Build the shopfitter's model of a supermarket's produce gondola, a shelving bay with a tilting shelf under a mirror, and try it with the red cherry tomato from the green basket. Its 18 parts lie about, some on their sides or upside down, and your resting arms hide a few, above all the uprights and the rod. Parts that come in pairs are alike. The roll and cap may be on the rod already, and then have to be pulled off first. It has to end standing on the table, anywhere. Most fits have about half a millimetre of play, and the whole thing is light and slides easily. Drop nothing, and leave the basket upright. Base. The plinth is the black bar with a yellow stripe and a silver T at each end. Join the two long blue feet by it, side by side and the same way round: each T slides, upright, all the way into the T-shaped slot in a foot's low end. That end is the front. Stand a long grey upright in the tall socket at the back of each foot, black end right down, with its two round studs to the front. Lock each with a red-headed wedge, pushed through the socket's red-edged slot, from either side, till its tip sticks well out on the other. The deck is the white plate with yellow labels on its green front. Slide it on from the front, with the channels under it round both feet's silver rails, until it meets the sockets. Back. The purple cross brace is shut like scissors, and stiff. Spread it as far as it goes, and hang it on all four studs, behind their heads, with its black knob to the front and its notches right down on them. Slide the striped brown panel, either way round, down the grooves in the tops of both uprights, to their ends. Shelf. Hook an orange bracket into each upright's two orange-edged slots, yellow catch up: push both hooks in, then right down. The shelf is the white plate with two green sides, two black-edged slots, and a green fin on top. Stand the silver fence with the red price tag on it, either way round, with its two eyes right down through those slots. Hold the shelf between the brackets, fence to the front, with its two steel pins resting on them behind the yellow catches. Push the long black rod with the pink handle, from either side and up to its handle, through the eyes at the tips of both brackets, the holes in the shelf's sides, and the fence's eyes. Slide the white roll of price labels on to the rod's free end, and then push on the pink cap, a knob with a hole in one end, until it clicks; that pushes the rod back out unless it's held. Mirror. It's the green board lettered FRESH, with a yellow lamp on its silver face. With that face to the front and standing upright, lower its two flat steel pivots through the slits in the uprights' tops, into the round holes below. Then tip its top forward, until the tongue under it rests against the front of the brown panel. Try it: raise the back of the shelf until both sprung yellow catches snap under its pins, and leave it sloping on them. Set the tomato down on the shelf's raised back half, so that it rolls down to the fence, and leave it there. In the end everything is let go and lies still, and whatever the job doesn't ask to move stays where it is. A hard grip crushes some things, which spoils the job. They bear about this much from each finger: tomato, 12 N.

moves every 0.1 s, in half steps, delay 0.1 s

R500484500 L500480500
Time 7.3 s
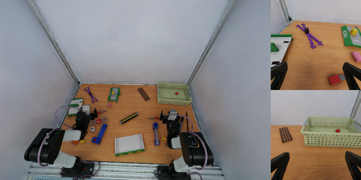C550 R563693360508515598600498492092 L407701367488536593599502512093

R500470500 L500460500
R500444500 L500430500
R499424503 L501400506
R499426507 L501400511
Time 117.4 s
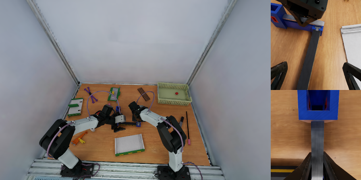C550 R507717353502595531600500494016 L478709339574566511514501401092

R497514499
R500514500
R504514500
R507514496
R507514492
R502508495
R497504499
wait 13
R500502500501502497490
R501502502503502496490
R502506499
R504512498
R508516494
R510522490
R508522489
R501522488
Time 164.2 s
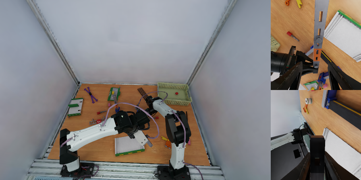C550 R493692335418545466546589506020 L504673315525594524428535440044

R485466501494498510490
R487470500494498510490 L499496498
R491482496495500507490 L499496498
R494492494 L497496499
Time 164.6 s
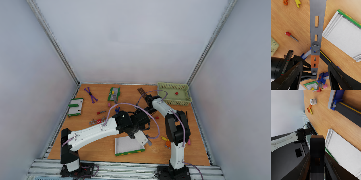C550 R492688336416541465542590506020 L504674315525594524427534440044

L497496499
hold
hold
R502504499
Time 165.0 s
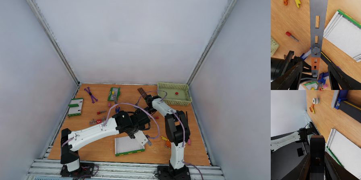C550 R491687335415539465541591504020 L504674315525594524427534440044

R502504499
R502504499
R502504499
R502504499
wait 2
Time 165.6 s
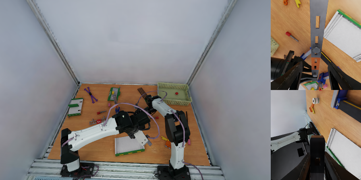C550 R491687335415539465541591504020 L504674315525594524427534440044

hold
hold
hold
hold
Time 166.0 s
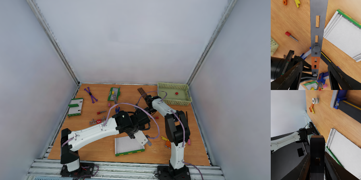C550 R491688335415539465541591504020 L504674315524594524427534440044

L505514504
L506526508
L510536510502502499500
L512528510
L517522511
L517520511
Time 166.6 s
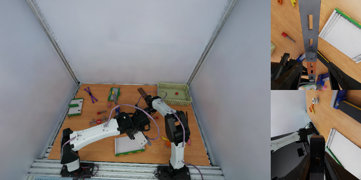C550 R491688335415539465541591504020 L503678315523595523426532441044

L516524512
L514526513
L514524513
L515524515502500499500
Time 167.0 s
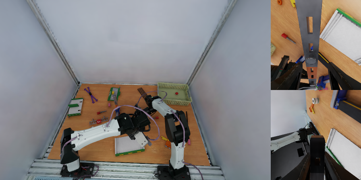C550 R491688335415539465541591504020 L504680315524594524426533442044

L512526514
L511522512
L509524513
L508524511
